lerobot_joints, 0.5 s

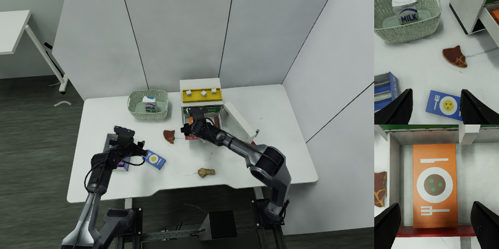R joints 47 111 -86 -26 54 60, 361 -26 152, 46 1 -89, -1 -100 -2, 72. L joints -8 60 -46 -17 41 25, 277 231 232, 62 -26 -74, -38 -92 0, 48. Camera -99 32 1038, 48 -1 -88, -7 -100 -2
{"right_j1.pos": 47.1, "right_j2.pos": 110.5, "right_j3.pos": -86.1, "right_j4.pos": -25.6, "right_j5.pos": 54.1, "right_j6.pos": 60.2, "right_grip.pos": 72, "left_j1.pos": -8.1, "left_j2.pos": 59.6, "left_j3.pos": -45.6, "left_j4.pos": -17.0, "left_j5.pos": 41.3, "left_j6.pos": 25.2, "left_grip.pos": 48}

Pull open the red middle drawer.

{"right_j1.pos": 45.7, "right_j2.pos": 116.1, "right_j3.pos": -85.4, "right_j4.pos": -26.9, "right_j5.pos": 49.6, "right_j6.pos": 62.0, "right_grip.pos": 71, "left_j1.pos": -8.1, "left_j2.pos": 59.6, "left_j3.pos": -45.6, "left_j4.pos": -17.0, "left_j5.pos": 41.3, "left_j6.pos": 25.2, "left_grip.pos": 48}
